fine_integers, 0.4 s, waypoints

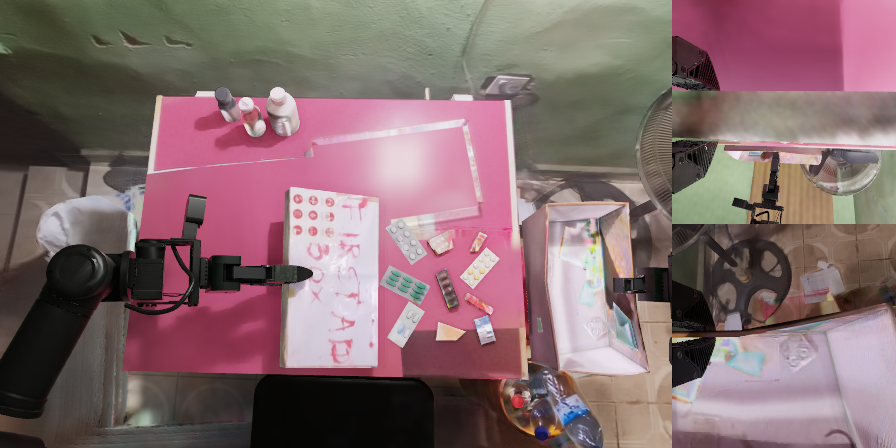R 403 -525 -21, 8 -10 -99, 2 99 -10, 5. L 386 82 74, 7 -91 -40, 1 -40 92, 35. Camera 302 16 873, 22 2 -98, 4 -100 -1
40276,-52468,-2056,167,30566,-1584,544,38602,8204,7423,19851,503,627,3533

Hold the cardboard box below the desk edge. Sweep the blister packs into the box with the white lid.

39663,-51755,-7706,368,30724,-1557,0,38519,8241,6796,19852,621,746,2947
